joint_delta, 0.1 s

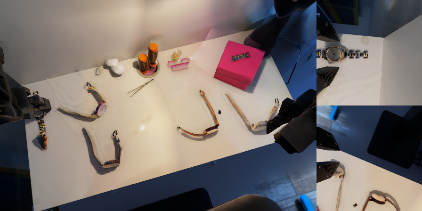R joints -79 -107 86 -151 -4 21 77, 224 -310 89, -4 10 -99, 93 38 0, 22. L joints -92 61 -100 -96 145 44 58, 474 288 20, 20 1 -98, 6 -100 0, 48. Camera 163 13 698, 33 -9 -94, -27 -96 0

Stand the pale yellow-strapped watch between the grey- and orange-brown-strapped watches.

R500500500500500500500501 L487504504496519510517501
